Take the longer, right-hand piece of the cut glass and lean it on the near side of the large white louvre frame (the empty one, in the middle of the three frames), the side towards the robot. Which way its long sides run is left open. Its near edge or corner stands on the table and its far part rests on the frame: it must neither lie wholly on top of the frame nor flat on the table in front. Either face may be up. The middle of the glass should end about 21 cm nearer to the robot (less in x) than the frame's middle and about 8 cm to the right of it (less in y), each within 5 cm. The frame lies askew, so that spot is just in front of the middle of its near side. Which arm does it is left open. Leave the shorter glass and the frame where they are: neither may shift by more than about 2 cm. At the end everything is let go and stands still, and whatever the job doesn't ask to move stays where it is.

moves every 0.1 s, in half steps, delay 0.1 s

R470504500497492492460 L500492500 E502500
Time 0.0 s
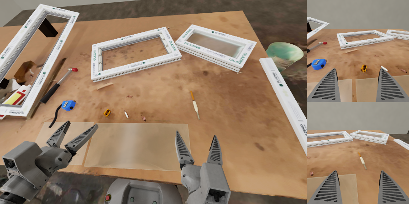C561 R527603273514548587599500484119e493577120 L415602287513546588599499486119e381577134 E500533

R439508500496484484460 L500486500
R437508500496484482460 L500484500
R443512497494484483460 L500482502
R435512498494482481460 L500480500
R442506501495484480462 L500480500
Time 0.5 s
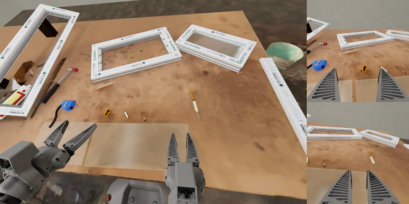C561 R513606273509550586599487497036e494578119 L415600287513546588599499486119e381577135 E500533

R442504501496486482479 L500482502
R438508502494484481494 L500482502
R440508502494484483506 L500480502
R444506503496484482506 L500480500
R438508502495482480506 L500480500
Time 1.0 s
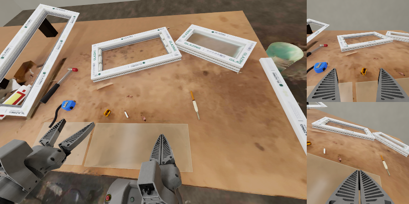C561 R496608273504552585595472513001e495577120 L415596287513546588599499486119e382576136 E500533

R442508501496484482505 L500482500
R444506503496486482500 L500482502
R440506504494484481500 L500482502
R444504503494484483500 L500482502
R474498505498492488500 L500486500
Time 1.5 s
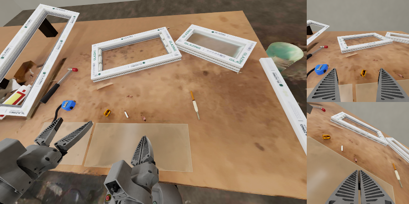C561 R479610272500556583587459528003e496576123 L415592287513546588599499486119e382575138 E500533

R487510506499496494500 L500488500
R484522504 L498490500
R480522503499498496500 L498490500
R480518503 L498492500
R484514504500498498500 L498494502
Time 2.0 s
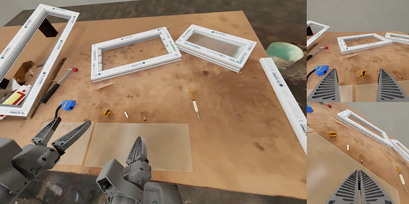C561 R474615273500557582583455532003e495575125 L415590286513546588599499485119e382575139 E500533

R488510503500498498500 L498494502
R490508503 L498494500
R490506503502498498500 L498496500
R490506503 L498494500
R492508501500498498500 L498494500
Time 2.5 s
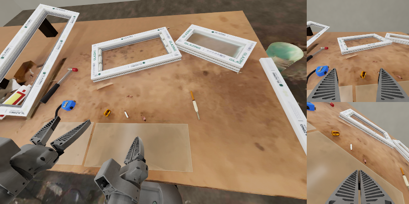C561 R471617273499557582582454533003e493575125 L415589287513546588599499485119e382575139 E500533

R494508501 L498496500
R496502502
hold
hold
hold
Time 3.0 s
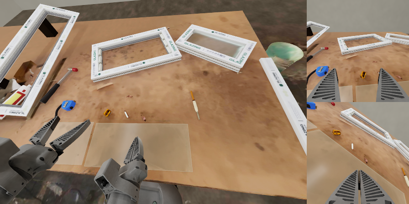C561 R470618273499558582582454534003e493574125 L415588287513546588599499486119e382575139 E500533

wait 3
R498514500
R498530502
R498532500
R499528496
R499520492
R501520490
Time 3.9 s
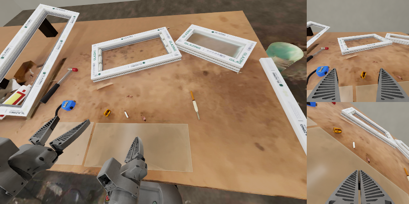C561 R470623274499557582582453534003e492575124 L415588287513546588599499486119e382575139 E500533

R502518484
R503520477
R502522471
R504524467
R506524465
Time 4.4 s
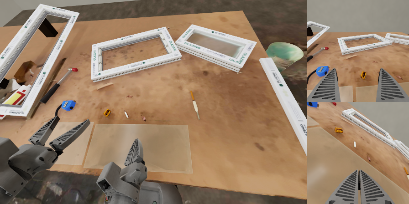C561 R469623272499556583582453533002e493577121 L415588287513546588599499486119e382575139 E500533

R508524465
R507524463
R505522463
R505522463
R503524463
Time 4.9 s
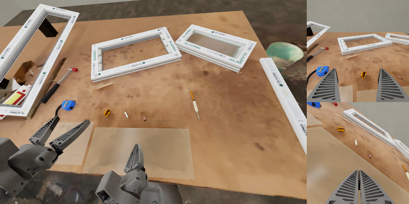C561 R470623266499555583582453533002e494579116 L415588287513546588599499486119e382575139 E500533

R503524463
R503524463
R503522463
R505524463
R503524463
